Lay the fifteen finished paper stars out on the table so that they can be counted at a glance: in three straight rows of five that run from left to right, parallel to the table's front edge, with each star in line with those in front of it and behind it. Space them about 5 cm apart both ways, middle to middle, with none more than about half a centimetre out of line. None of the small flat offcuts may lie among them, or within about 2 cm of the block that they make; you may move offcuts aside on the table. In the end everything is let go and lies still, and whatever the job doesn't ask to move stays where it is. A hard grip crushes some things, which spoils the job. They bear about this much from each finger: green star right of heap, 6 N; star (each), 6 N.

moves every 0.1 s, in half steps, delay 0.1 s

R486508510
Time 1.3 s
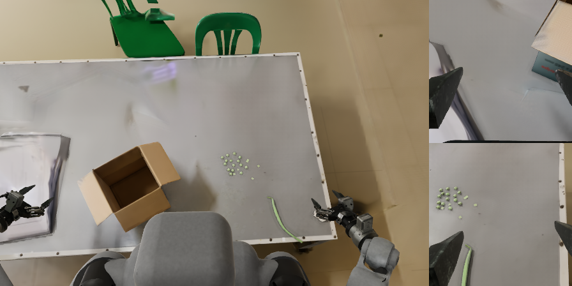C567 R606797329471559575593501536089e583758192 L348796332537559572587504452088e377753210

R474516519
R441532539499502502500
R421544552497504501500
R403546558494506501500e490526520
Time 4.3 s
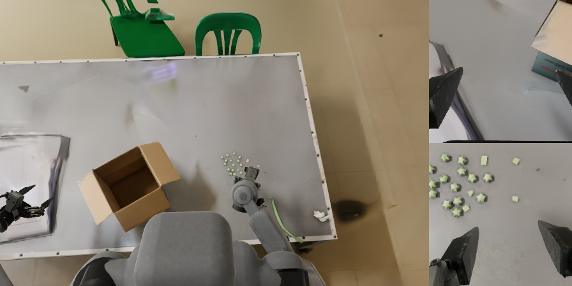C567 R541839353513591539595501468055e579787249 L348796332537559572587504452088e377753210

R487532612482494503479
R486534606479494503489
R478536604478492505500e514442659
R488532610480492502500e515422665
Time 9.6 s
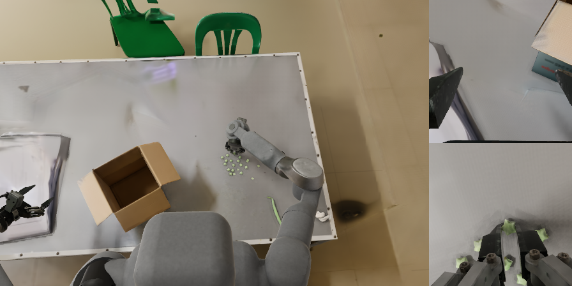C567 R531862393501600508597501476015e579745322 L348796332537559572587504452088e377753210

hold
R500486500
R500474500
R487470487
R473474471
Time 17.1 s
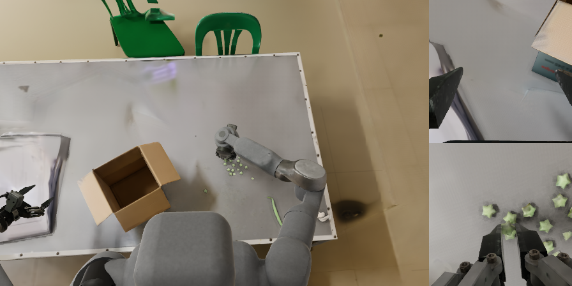C567 R517857378501600509598500483015e582746320 L348796332537559572587504452088e377753210

R435496373499454502500e523518474
R440500373499454502500e515524476
R435502370498454503500
R442504381499458502500
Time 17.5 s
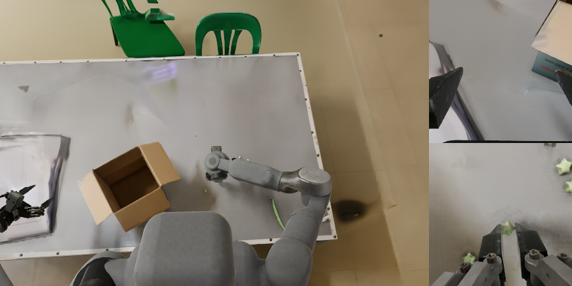C567 R505857353498600509599501515015e585749317 L348796332537559572587504452088e377753210

R446508389497460501500
R460510421498472499500
R471508449500482500500
R484504481502492501500
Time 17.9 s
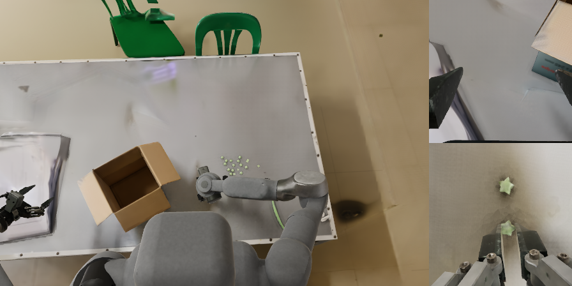C567 R498859336497600508594500535015e584751316 L348796332537559572587504452088e377753210

R490500494e495492508
R493496503e496490510
R494494506
R492494505
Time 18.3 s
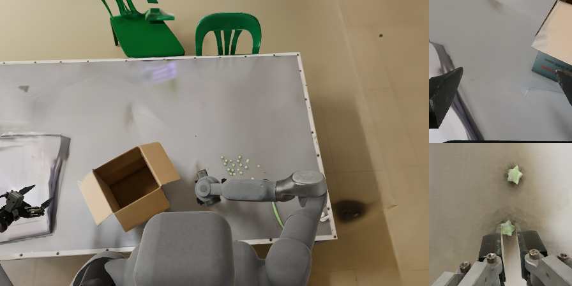C567 R498860335497600508593500536015e583751317 L348796332537559572587504452088e377753210

R493496503
R493496503
R496496502
R497498501
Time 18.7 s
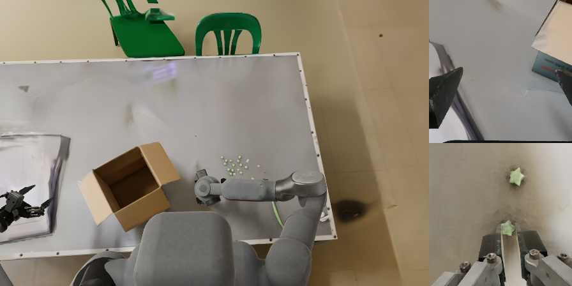C567 R497859335497600508593500536015e583750317 L348796332537559572587504452088e377753210

hold
R499506502
R499514502
R502516501
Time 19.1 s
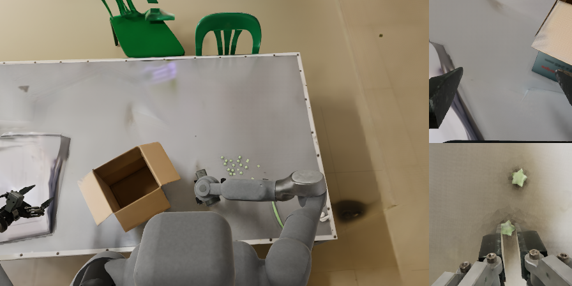C567 R496860336496600508593501536015e583750317 L348796332537559572587504452088e377753210

R504514498
R504508498e495488511
R504506498e496488510
R506502501
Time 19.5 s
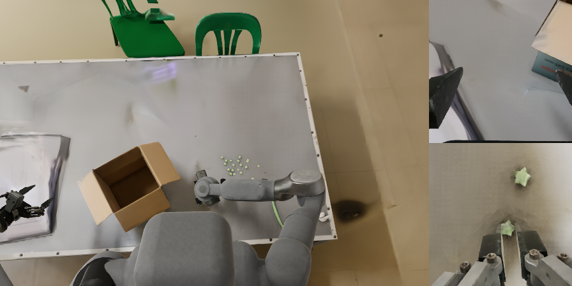C567 R496861335496600508593501536015e582750318 L348796332537559572587504452088e377753210

R504502500
R504502500
R504502500
R504502500
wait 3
R502500501500500500514
R500498500500500500514
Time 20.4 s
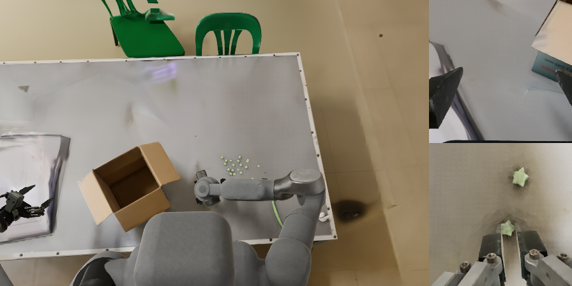C567 R497862335496600508593501536018e582749318 L348796332537559572587504452088e377753210

R500486500500500500510
R500474500
R508468517502490504500e518462513
R518466535506480506500e529446513
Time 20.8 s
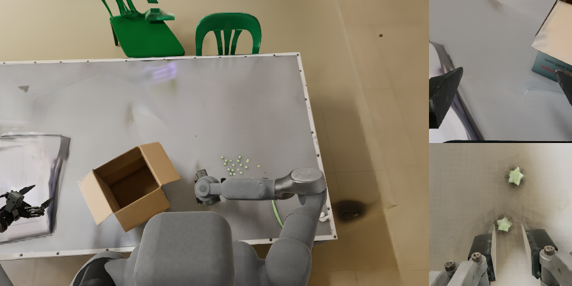C567 R497859336496600508593501537028e584747318 L348796332537559572587504452088e377753210

R552472572511464509500
R567480593513450513500
R590490605515450509500
R588496604515450509500e545420495
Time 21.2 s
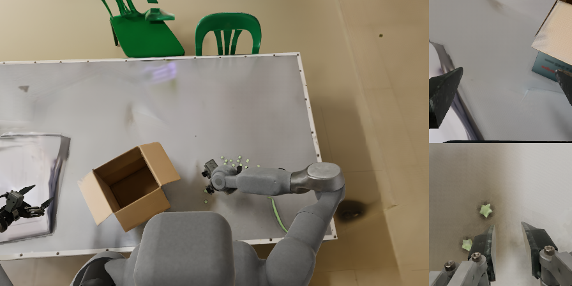C567 R507854353482597514573504568028e594733318 L348796332537559572587504452088e377753210

R584502597513454510500e525422506
R584506597514456508500
R563510570510470504500
R544514544504484500500
